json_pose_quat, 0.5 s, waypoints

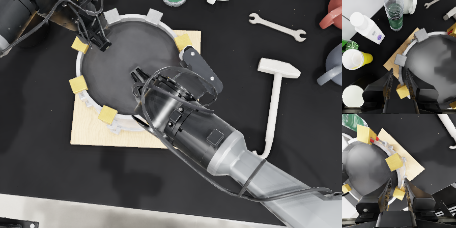R 269 1 140, 27 5 -96, -68 -69 -23, 30. L 407 134 143, 21 -22 -95, -72 -69 0, 31. Camera 101 -26 800, 22 2 -97, 8 -100 0
{"right": {"position": [0.269, 0.001, 0.140], "rotation": [0.076, -0.912, 0.385, -0.118], "gripper": 0.030}, "left": {"position": [0.407, 0.134, 0.143], "rotation": [0.060, 0.908, -0.389, 0.142], "gripper": 0.031}}

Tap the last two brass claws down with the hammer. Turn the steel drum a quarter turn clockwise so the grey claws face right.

{"right": {"position": [0.267, -0.003, 0.152], "rotation": [0.085, -0.917, 0.369, -0.124], "gripper": 0.031}, "left": {"position": [0.402, 0.137, 0.153], "rotation": [0.055, 0.910, -0.382, 0.150]}}
